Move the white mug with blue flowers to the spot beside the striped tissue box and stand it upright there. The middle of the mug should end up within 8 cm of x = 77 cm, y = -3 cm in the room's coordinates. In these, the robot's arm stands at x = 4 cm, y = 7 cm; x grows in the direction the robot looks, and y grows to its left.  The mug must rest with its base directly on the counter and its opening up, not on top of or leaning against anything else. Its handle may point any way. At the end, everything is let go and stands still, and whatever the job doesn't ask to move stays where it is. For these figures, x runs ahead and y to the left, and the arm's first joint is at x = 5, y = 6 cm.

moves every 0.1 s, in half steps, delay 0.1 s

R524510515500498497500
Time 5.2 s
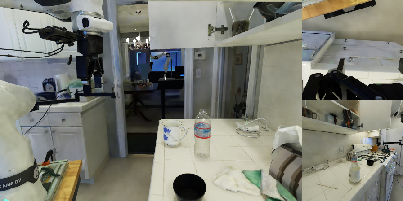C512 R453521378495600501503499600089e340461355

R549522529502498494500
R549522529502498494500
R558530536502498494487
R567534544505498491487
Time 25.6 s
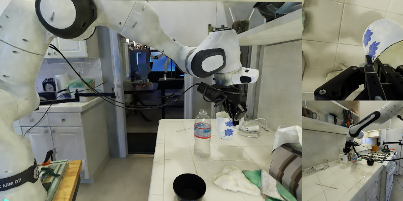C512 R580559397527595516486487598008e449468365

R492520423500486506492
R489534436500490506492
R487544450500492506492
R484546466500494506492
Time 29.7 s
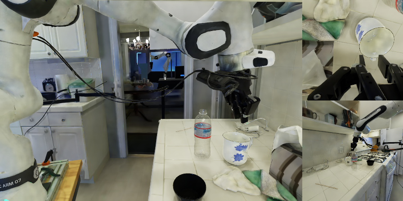C512 R570546377525595517480487597030e438458359

R495494490
R498490490
R498490490
R500490494
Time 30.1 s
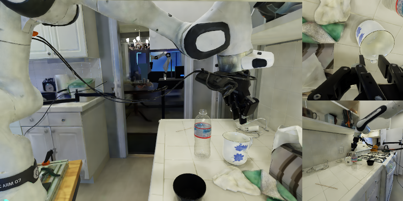C512 R569547376524596517480487597030e437458358

R501490498
R502494501
R503496503
R504500501
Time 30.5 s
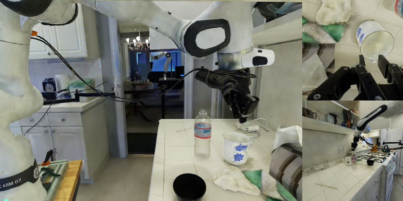C512 R569545375523596518480487597030e437458358

R504500501
R504502498
R503502500
R503502500
R503504500
R503504500
R503504500
R503504500
R503502500
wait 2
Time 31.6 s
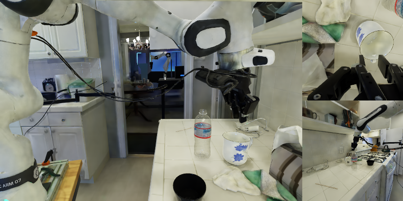C512 R569545375523596518480487597030e437458358

hold
hold
hold
hold
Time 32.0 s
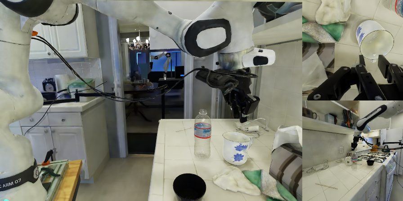C512 R569545375523596518480487597030e437458358

hold
hold
hold
hold
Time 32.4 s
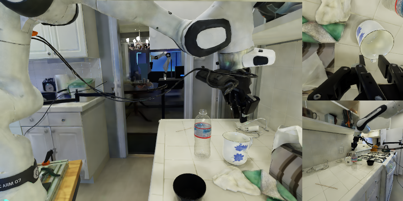C512 R569545375523596518480487597030e437458358

hold
hold
hold
hold
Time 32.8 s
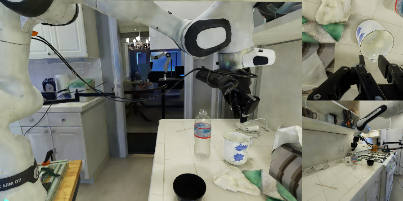C512 R569545375523596518480487597030e437458358

done
